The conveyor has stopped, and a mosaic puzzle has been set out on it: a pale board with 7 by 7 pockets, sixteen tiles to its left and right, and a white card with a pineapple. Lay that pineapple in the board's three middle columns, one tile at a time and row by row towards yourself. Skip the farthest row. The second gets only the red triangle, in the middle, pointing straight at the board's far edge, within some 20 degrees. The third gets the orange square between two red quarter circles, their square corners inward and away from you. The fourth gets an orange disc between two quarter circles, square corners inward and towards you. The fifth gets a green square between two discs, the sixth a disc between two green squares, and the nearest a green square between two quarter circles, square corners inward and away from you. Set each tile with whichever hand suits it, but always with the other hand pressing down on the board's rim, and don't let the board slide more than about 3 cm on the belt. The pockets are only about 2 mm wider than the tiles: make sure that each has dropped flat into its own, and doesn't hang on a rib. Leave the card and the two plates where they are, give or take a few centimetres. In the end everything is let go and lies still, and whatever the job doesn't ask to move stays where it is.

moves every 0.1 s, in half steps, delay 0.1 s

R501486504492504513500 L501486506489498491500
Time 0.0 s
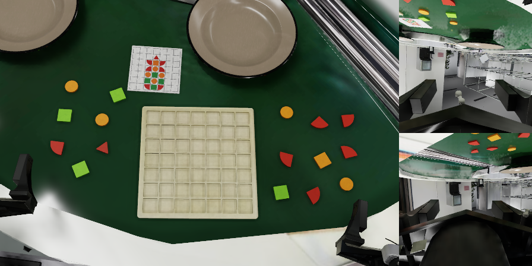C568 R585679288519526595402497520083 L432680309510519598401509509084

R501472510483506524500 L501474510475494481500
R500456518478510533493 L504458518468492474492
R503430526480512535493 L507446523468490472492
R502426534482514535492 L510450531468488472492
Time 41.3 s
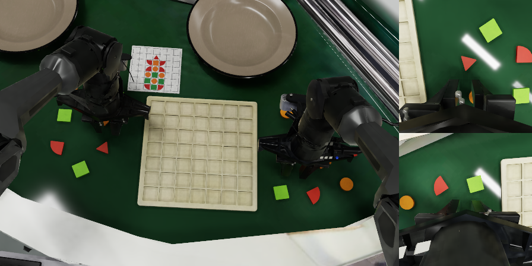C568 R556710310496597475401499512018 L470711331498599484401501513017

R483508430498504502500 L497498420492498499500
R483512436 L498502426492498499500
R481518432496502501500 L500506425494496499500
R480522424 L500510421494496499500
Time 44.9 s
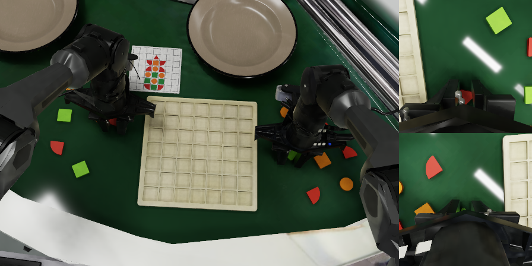C568 R556716318495596473401498513018 L472716335499598481401502514017

L500504516
L500504518
L500502516504500501500
L499502510
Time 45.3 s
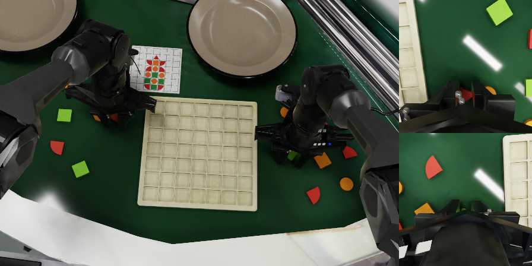C568 R556716318495596473401498513018 L472716338499598482401502514017

L499504504
L499504504
L498504502
L498504502
L498504502
L498504502
L498504502
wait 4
R501502506500504500500 L497504508500490500500
R504502514500506500500 L494506513500480500500
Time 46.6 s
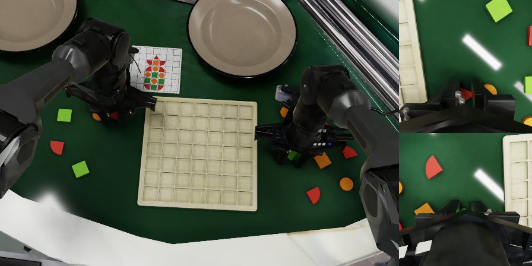C568 R556716318495596473401498513018 L472716338499598482401501514017

R508502529504514499500 L490504519502472500500
R514500545508522499500 L489504524504466499500
R518500558510526499500 L489504524504464497500
R519500564508530499500 L491504523504462497500
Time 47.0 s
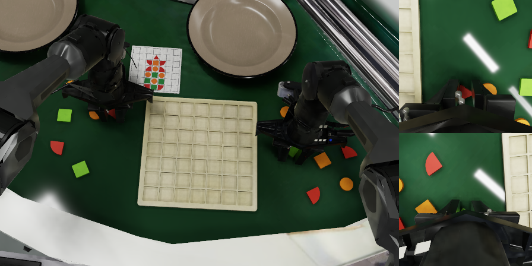C568 R557716321494596473401499517018 L471716341500599483400500500017

R519500564512524498500 L491504525504462497500
R520500562518520496500 L492504527502462498500
R521500564518514496500 L492504527502462498500
R521498568520510495500 L491504525499462496500
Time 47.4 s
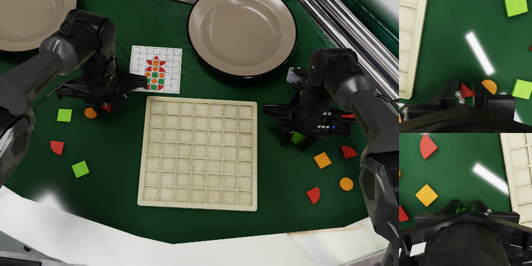C568 R559716328493597476404499527018 L469716345503599486402500480017

R524498572520506495500 L490504532499462496500
R524498572518506496500 L487502538499462496500
R524496572518506498500 L483502543502474498500
R526496571518506496500 L483502543504486499500
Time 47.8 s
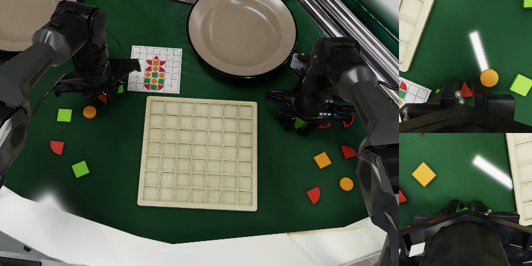C568 R561716336494598482404499528018 L466716350506599488408501461017

R522494556516504498500 L481502541506496501500
R514496547516504498500 L481502541506498501500
R506486531516504500500 L484502530
R501476524516502500500 L488502520
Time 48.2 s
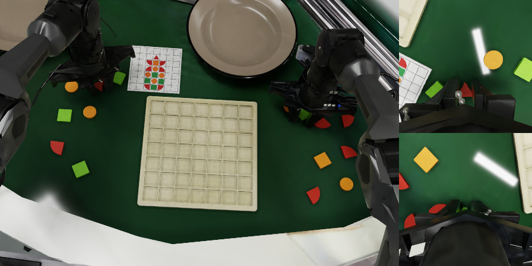C568 R564716340495598483404500529018 L464716357506599492410502456017

R494466503514500500500 L497490504502502500500
R489454481514498500500 L501480496
R488456457510496501500 L509472479502506500500
R492464441506494501500 L515466462502510500500
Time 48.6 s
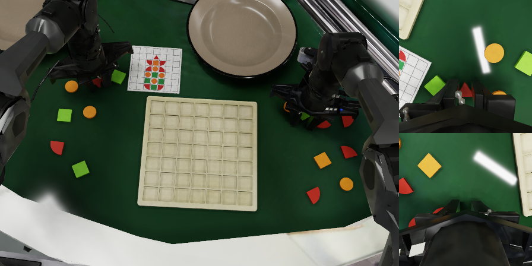C568 R564714337495599484404500529018 L463716358506600492410502456017

R493476450504494501500 L519462461502510500500
R493482450504494501500 L517466447502516498500
R495484448504494501500 L507472430497522496500
R495486450504494501500 L500478425496524497500
